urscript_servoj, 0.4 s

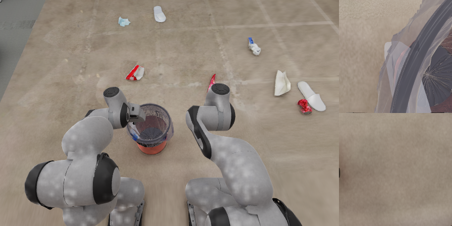R joints 0 -39 1 -159 0 120 46, 325 -207 322, 0 0 -100, 0 -100 0, 78. L joints -3 -20 4 -159 -6 138 51, 372 205 239, 0 -10 -100, 0 -100 10, 46. Camera -140 -13 1188, 52 0 -85, 1 -100 1
servoj([0.0030, -0.6845, 0.0097, -2.7803, -0.0016, 2.0950, 0.7999]) # right
rq_move(0) # right
servoj([-0.0480, -0.3558, 0.0708, -2.7729, -0.1090, 2.4162, 0.8855]) # left
rq_move(104) # left

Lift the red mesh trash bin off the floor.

servoj([-0.0506, -0.3455, 0.0705, -2.7725, -0.1101, 2.4219, 0.8859]) # left
